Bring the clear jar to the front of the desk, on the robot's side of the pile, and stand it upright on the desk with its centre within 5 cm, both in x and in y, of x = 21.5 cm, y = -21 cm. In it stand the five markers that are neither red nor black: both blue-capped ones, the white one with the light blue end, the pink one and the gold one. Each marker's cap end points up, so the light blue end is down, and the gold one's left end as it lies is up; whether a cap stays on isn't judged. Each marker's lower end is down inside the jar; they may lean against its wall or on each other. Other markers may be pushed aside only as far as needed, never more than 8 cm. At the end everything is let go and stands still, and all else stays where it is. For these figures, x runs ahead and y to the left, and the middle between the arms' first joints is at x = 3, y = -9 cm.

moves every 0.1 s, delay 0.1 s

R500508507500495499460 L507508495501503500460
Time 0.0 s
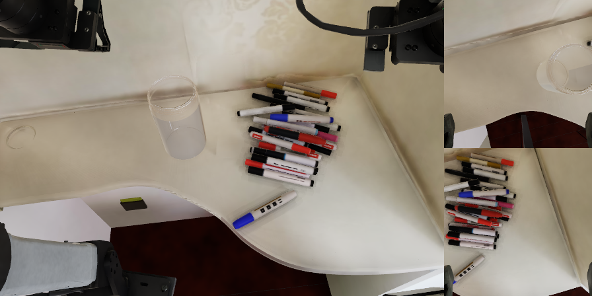C556 R555572326509587548599499484098 L442572344507587549599501485098

R500517515499491498460 L513517490501507499460
R500525522499486496460 L519523485503510498460
R499529525498482495460 L525522482505513498477
R499527522498482495460 L525519482506514497488
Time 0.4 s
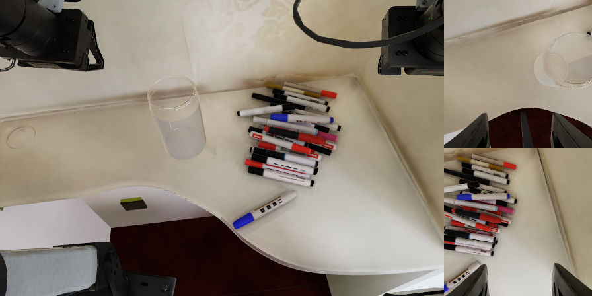C556 R555579332507587548600496493028 L446580340510587548598500479037

R499528523498480495477 L526520482505514497500
R498528524498479495494 L527523483505515497500
R498526522498481495500 L526522484504514497500
R498528523497480495500 L526522483504514497500
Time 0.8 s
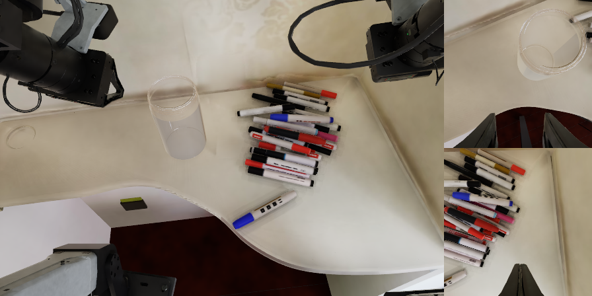C556 R555587339503588548599492508001 L452588335517585549595499468036

R498528525499479495500 L527523483505515497500
R499526523499481496500 L525521484504514497500
R498529522498480496500 L525522483504514497500
R498529524498479496500 L527524484505515496500
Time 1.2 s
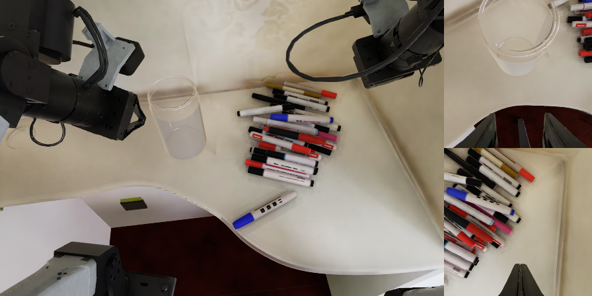C556 R555597347499589546596488525001 L459597329525584549590499456036

R498527523499481496500 L524522484504514496500
R498529523498480496500 L525522483504514496500
R498528524499479496500 L527524483504514496500
R499526523499481496500 L525523483503513497500
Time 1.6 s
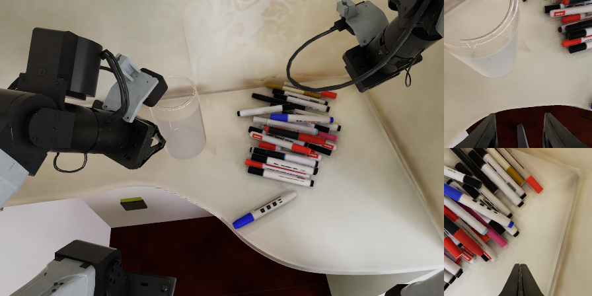C556 R555608356494590543588485544001 L468608323535581547581499442036

R499525525500480496500 L524524482503512497500
R499523529501479496500 L524524483503512496500
R499519529502481496500 L521523484502510497500
R499517532503480497500 L520524484502509497500
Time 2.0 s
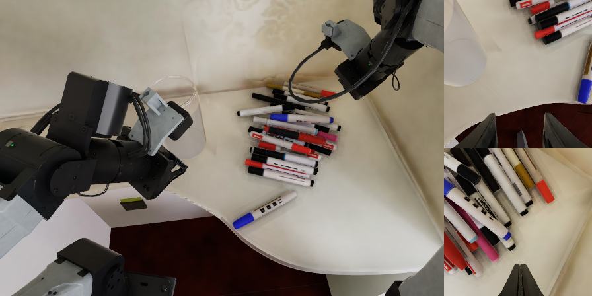C556 R555618361491592538580484558001 L475615318543579544572499431036

R499516534504480497500 L522525484503510497500
R500514533504481497500 L519524485503508497500
R500517532503480497500 L519525485503508497500
R500516533503480497500 L519524486503508497500
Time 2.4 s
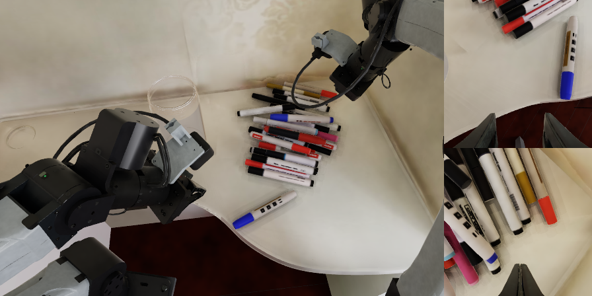C556 R555628370488593534566482573001 L483625311552576539561499421036

R501515533504481497500 L517524487502508498500
R501508524504486498500 L510515492501504499500
R501505521504488499500 L508512493501503499500
R502502522504489500500 L509511495502503499500
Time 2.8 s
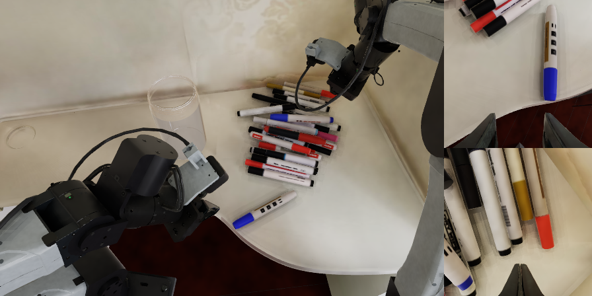C556 R556635375486594531554481582001 L488632307557574536554500416036

R503503522504490500500 L509513494501503499500
R503505518503491500500 L507512495500502500500
R502504514502492500500 L506510496500502500500
R501502514502493501500 L505508497
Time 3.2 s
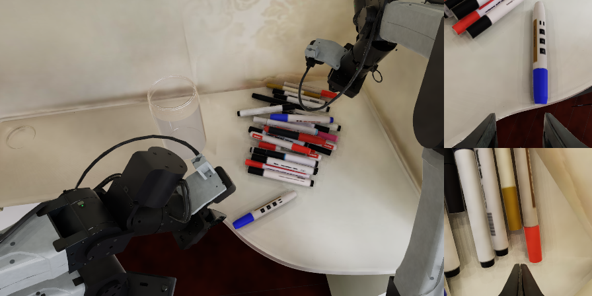C556 R557638380485594531548480586001 L491635305559573534549500413036

R501501513502493501500 L505508497501501499500
R501501513502494501500 L505507497501502499500
R502502513502494501500 L504507497
R501500511502495501500 L503506498
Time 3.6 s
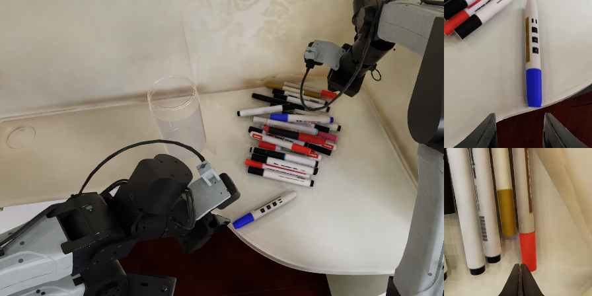C556 R557640382484594530544480588001 L492637304560573533547501412036

R501498509502496501500 L502503499
R501496507502497501500
R501495508502498501500
R501496507502499502500
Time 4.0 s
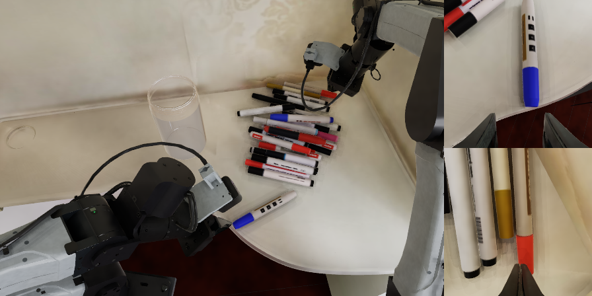C556 R557640382483594529541480589001 L493638303560573532547501412036

R501496508502499502500
R500497505
R500498503
R499500501
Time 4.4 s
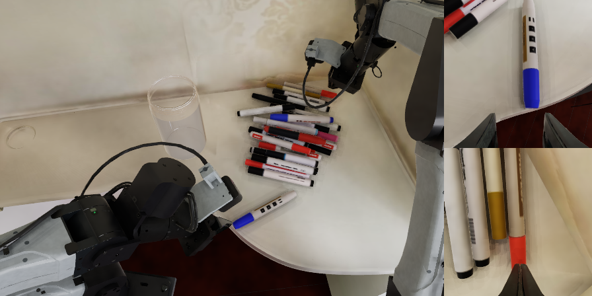C556 R557640384482593531541479589001 L493638304561572533547501412036

hold
hold
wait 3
R500502500 L505504497
R500504500499499500500 L509508494
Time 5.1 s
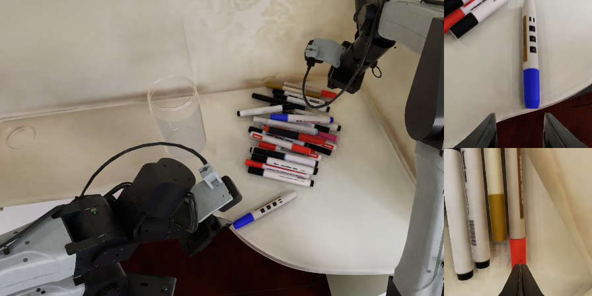C556 R557640384481593531541479589001 L493638303561572533547501412036

R499507498 L512515497499500501500
R498510497498498500500 L514519503
R497512496497497500500 L512521506
R496515495497497500500 L508521505499499503500
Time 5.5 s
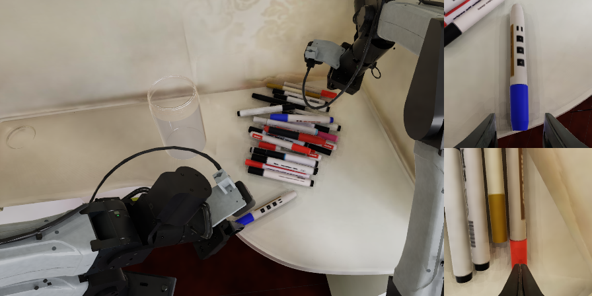C556 R557641384481594529539480590001 L500643303562571532545501411036

R497511496497497500500 L503518504
R497505497 L502515503
R497502498 L500510501
R498500499 L499505500
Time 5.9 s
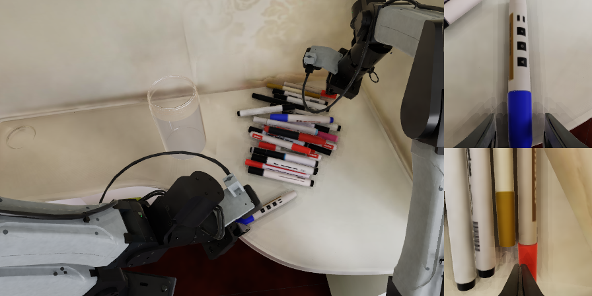C556 R557644383480594527538482591001 L501649304561573532546501411036

R498500498 L499500500500499500464
R498500498 L500499501500499499464
R498500498 L501499501500500499484
R498501499 L500499501500500500484
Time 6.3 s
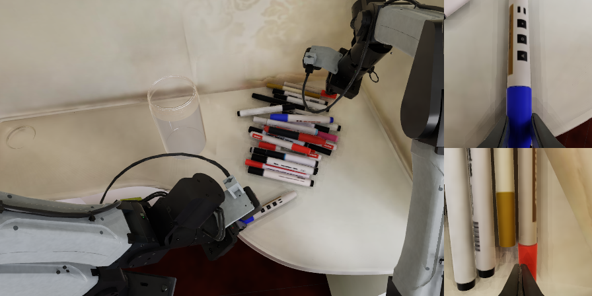C556 R557644383480594527537482591001 L501650304560573532546501411017

R498500499 L501499501500500500484
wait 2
L500485501
L500472501
L496460508503502500490
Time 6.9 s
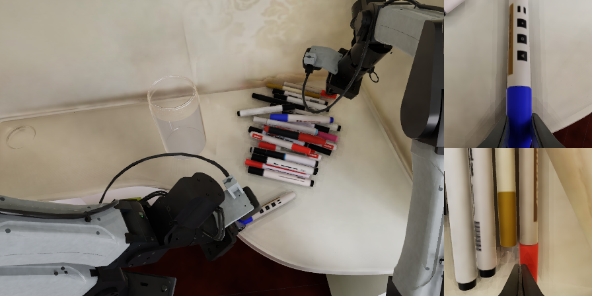C556 R557644383480594527537482591001 L498648303557576530546500411017

L495453517506504500490
L493448523508506500490
L500460516508507498490
L498463515508510499490
